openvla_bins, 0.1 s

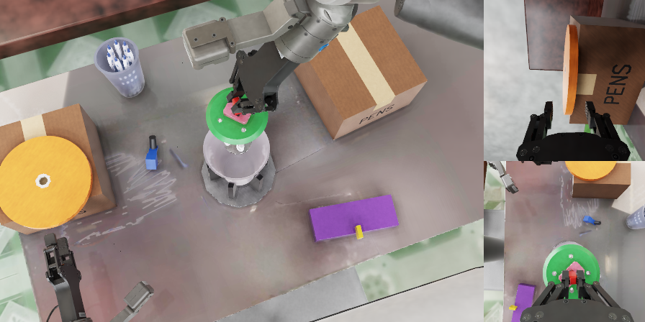R -8 -81 734, -47 41 78, -35 -90 26, 10. L -319 142 913, -32 -90 28, 6 28 96, 43. Camera 1045, 0 -28 -96

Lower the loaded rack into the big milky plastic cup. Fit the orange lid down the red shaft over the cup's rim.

128 128 128 128 128 128 0 129 126 130 128 125 131 154
